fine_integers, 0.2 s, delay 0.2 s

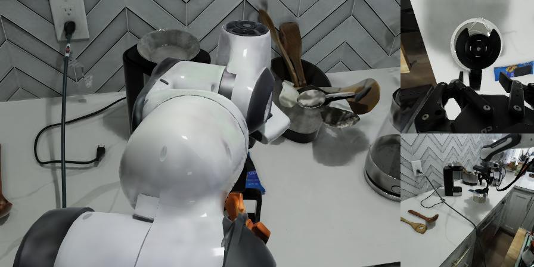R 516 -194 130, 0 -1 -100, 99 -13 0, 72. Camera -152 -35 879, 73 -10 -68, -12 -99 1
51593,-19450,13030,23578,20703,-59,7196

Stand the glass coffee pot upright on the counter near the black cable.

50750,-20920,13885,23893,20524,-47,8800
